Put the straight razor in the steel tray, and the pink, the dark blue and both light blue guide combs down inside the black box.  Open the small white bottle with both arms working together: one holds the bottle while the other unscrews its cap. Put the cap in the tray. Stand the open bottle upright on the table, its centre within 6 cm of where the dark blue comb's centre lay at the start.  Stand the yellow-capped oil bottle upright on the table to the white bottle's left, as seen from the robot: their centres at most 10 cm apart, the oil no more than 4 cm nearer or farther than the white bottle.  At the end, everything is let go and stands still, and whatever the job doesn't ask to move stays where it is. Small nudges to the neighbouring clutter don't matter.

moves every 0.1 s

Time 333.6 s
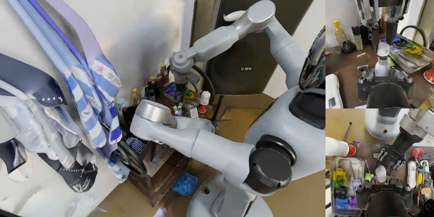C550 R525703422502600500439501421032e601587441 L523721426471557576594501535044e488616332

L501501498
L501502498
L501502498
L501502498
L501502498
L501502498
L501502498
L501502498
L501502498
L501502498
L501502498
R504501505501499500490 L501502498
R508502509 L501502498
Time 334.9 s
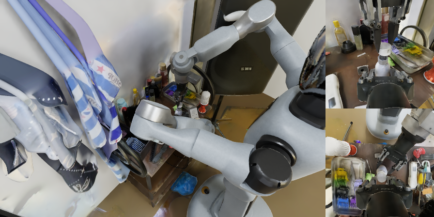C550 R526703424502600501440502420032e602587442 L523721426471557577594501535044e488616332

R510503510502499499490 L501502498
R511503510503498499490e509508509 L501502498
R511503510502498499490e511510511 L501502498
R510504508501499500490 L501502498
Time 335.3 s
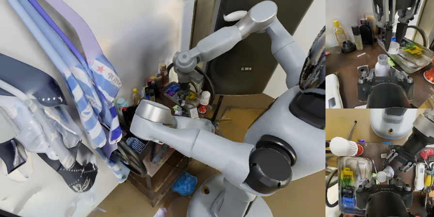C550 R530704428503600504441505419032e606589445 L523721426471557577594501535044e488616332

R510503509502498499490 L501502498
R511503508 L501502498
R511503510502498499490 L501502498
R511503511503498499490 L501502498
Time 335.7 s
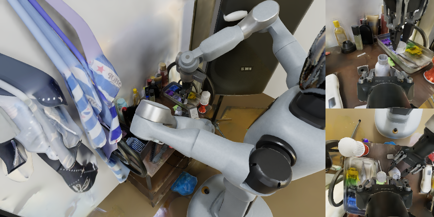C550 R534705432504600507443508418032e609590446 L523721426471557577594501535044e488616332

R511503509e509504506 L501502498
R511503510502499500490e510504506 L501502498
R511504509502498499490 L501502498
R511504508 L501502498
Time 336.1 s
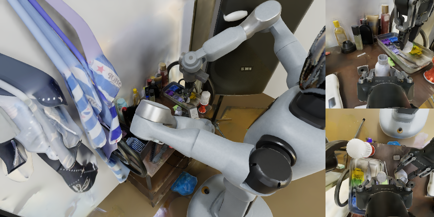C550 R538706436504599511445511417032e612590448 L523721426471557577594501535044e488616332

R509506509502498499490 L501502498
R508509508 L501502498
R509511505501499499490 L501502498
R510511507502499499490 L501502498
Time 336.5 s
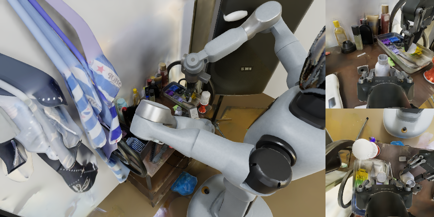C550 R541709440505599514447514416032e614592449 L523721426471557577594501535044e488616332

R509511507 L501502498
R509512507501499499490 L501502498
R508510506501499499490e500498499 L501502498
R505512502e497498498 L501502498
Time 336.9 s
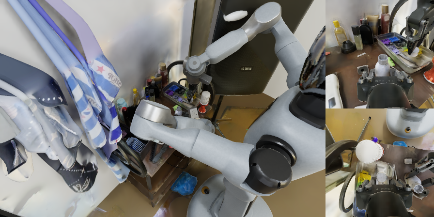C550 R544713443505599515448516416032e615593450 L523721426471557577594501535044e488616332

R502513502 L501502498
R502515501 L501502498
R501516501 L501502498
R501516502 L501502498
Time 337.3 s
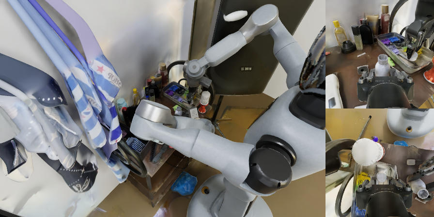C550 R545719443505599516448516416032e613595450 L523721426471557577594501535044e488616332

R501516501 L501502498
R501515501e493501497 L501502498
R501514501e491500497 L501502498
R501513503 L501502498
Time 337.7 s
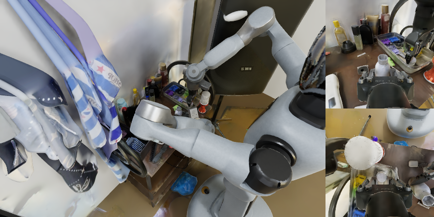C550 R545725443505599515448516416032e611597450 L523721426471557577594501535044e488616332

R500509501 L501502498
R500506500 L501502498
R499502501501500500514 L501502498
R499501501501500500508 L501502498
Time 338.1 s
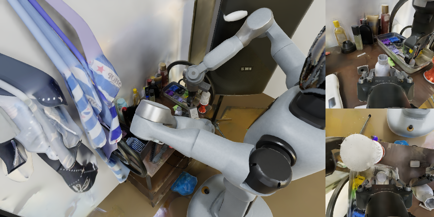C550 R545726444506599516448517416036e610598450 L523721426471557577594501535044e488616332

R500501500500499500505 L501502498
L501502498
L501502498
L501502498
R500494499 L501502498
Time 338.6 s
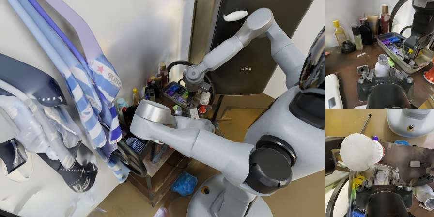C550 R545726443506599516449516416039e610597450 L523721426471557577594501535044e488616332

R500488499 L501502498
R499484501 L501502498
R498484501e502485495 L501502498
R498484501e501484494 L501502498
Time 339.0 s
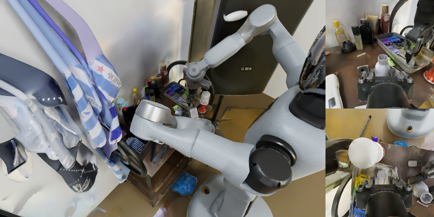C550 R545721443506599516449516416039e611593449 L523721426471557577594501535044e488616332

R498484501 L501502498
R499484500 L501502498
R499489500 L501502498
R498489500 L501502498
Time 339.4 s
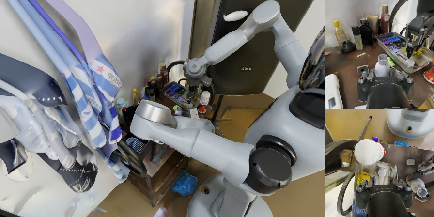C550 R545716443506599516449516416039e612589447 L523721426471557577594501535044e488616332

R499487500 L501502498
R498484501 L501502498
R499483501 L501502498
R499483500e503485494 L501502498
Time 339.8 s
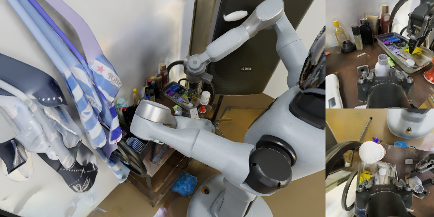C550 R545710443506599516449516416039e614586446 L523721426471557577594501535044e488616332

R498484500e502485493 L501502498
R499484501 L501502498
R499490501 L501502498
R499496501 L501502498
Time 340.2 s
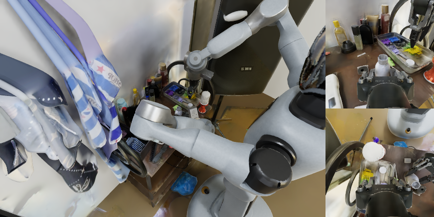C550 R545706443506599516449516416039e614582445 L523721426471557577594501535044e488616332

L501502498
L501502498
L501502498
L501502498
L501502498
L501502498
L501502498
L501502498
L501502498
L501502498
L501502498
L501502498
L501502498499500500517
L501502498499500500517
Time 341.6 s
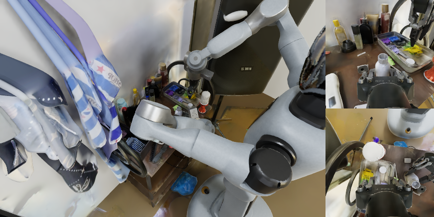C550 R545705443505599516449516416039e614582445 L523723424471559576594502535051e488616332

L500500500500500500513
L498493505
L498494505
L498496503
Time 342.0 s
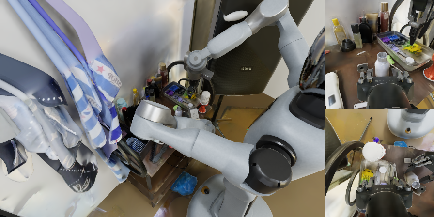C550 R545705443505599516449516416039e614582445 L524723425471559576594501534059e488616332

L498498502
L499493500
L500488497
L501487496
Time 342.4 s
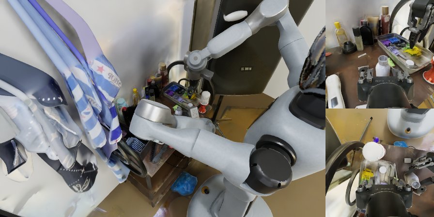C550 R545705443505599516449516416039e614582445 L523719425471558576594501535059e487614331

L502488495
L502487495
L502488496
L502487497
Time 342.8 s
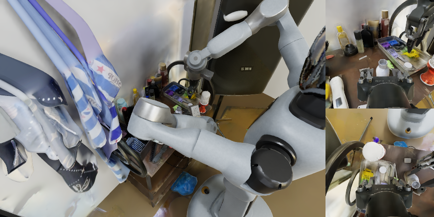C550 R545705443505599516449516416039e614582445 L523714423471558576594501535059e487611328

L501486498e496495490
L502486498e496495489
L502486498
L502486498
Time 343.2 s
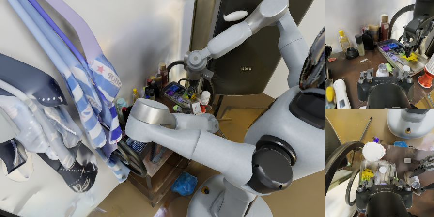C550 R545705443505599516449516416039e614582445 L524708423471558576594501535059e486608325

L502485499
L502487499
L501493499
hold
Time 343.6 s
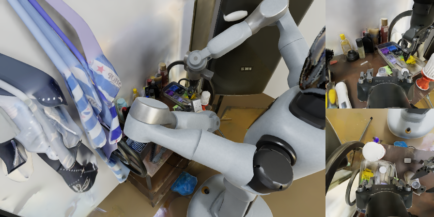C550 R545705443505599516449516416039e614582445 L524704423471558576594501535059e486605323

L500501498
L501501499
hold
L494500505e499502498
L476496522500498502500e497506494
L448489540501493503500e494513489
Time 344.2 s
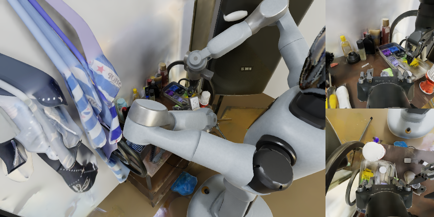C550 R545705443505599516449516416039e614582445 L518703428469558575593503536059e485607321

L423483549501490502500e492517484
L403479546500488501500e491518479
L393479534499486499500e492519479
L397482518498485497500e494517481
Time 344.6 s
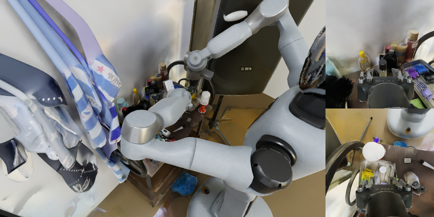C550 R545705443505599516449516416039e614582445 L482696444458560568587504550059e481614314

L414486506498487496500e495514484
L445492501499492497500e497509490
L476498499500496498500e499504495
L495501499
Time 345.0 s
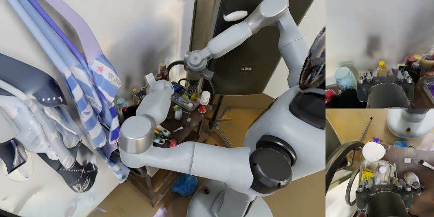C550 R545705443505599516449516416039e614582445 L463693444454563563582502558059e480617310

hold
hold
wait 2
L497504504500500500485
L494508508500500500485
